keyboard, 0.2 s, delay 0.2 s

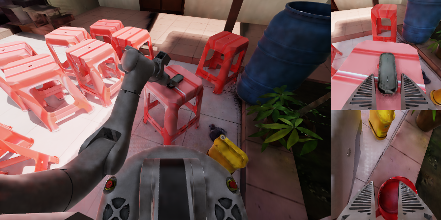R 417 648 -105, 21 92 34, 96 -26 11, 65. L 39 479 600, 46 71 54, 76 0 -65, 70. Base. Head 0 50. Camera 881, 0 77 64, 100 0 0

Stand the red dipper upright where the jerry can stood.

R> a2 f18 s23 k1 e4 x5 L> a4 r24 s10 l1 z6
